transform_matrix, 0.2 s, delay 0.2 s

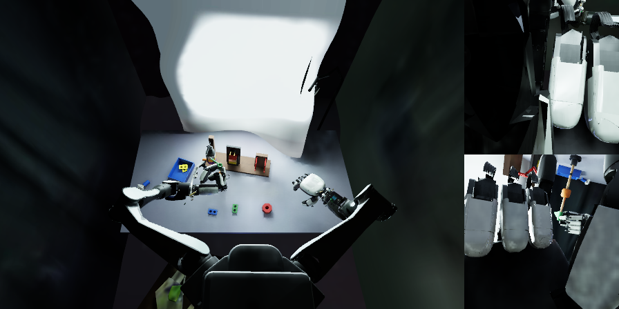R 347 -244 107, -23 65 -73, -82 -53 -22, 54, tips 42 116 75, 45 36 81, 22 79 11, 36 77 -2, 48 77 -19. L 409 133 227, 90 -35 -25, -37 -93 0, 15, tips 21 -92 79, 21 -50 80, 16 -73 18, 32 -72 8, 49 -71 -4. Camera -127 50 1248, 51 3 -86, 6 -100 0
right matrix: 0.528 -0.818 -0.229 0.347 -0.544 -0.533 0.647 -0.244 -0.652 -0.217 -0.727 0.107; gripper: 0.054; thumb: 0.042 0.116 0.075; index: 0.045 0.036 0.081; middle: 0.022 0.079 0.011; ring: 0.036 0.077 -0.002; little: 0.048 0.077 -0.019
left matrix: 0.229 -0.366 0.902 0.409 -0.095 -0.930 -0.354 0.133 0.969 -0.005 -0.247 0.227; gripper: 0.015; thumb: 0.021 -0.092 0.079; index: 0.021 -0.050 0.080; middle: 0.016 -0.073 0.018; ring: 0.032 -0.072 0.008; little: 0.049 -0.071 -0.004

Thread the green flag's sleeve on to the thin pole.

right matrix: 0.528 -0.818 -0.230 0.347 -0.545 -0.534 0.647 -0.244 -0.652 -0.216 -0.727 0.107; gripper: 0.060
left matrix: 0.227 -0.368 0.902 0.409 -0.093 -0.930 -0.356 0.132 0.969 -0.003 -0.246 0.212; gripper: 0.000
